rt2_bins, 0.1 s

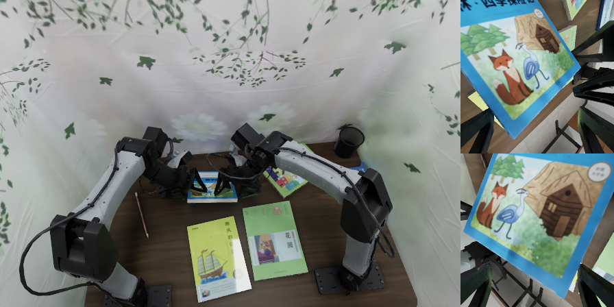R 250 22 157, -22 60 -77, 6 -78 -63, 83. L 257 126 175, -18 -63 -75, -13 -75 65, 83. Camera -87 30 919, 53 -3 -85, -9 -100 -2

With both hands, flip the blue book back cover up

0 129 127 126 126 128 127 41 129 130 125 132 128 129 43
